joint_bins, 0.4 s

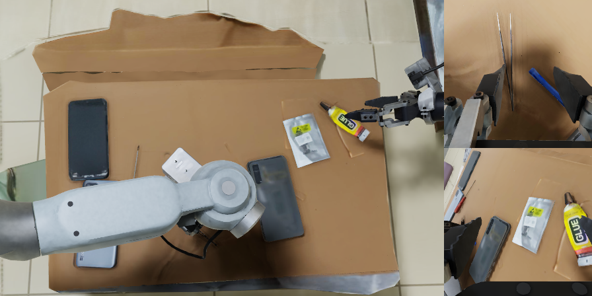R joints 3 26 -59 66 87 -29 -53, 529 -287 104, 29 79 -54, 44 -61 -66, 92. L joints -14 -69 70 -101 -153 -36 -83, 394 22 43, 15 12 -98, 64 -77 0, 47. Camera 118 16 1211, 32 -4 -95, -14 -99 0

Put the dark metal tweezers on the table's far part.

128 128 128 128 128 128 128 255 131 134 127 126 127 123 129 124
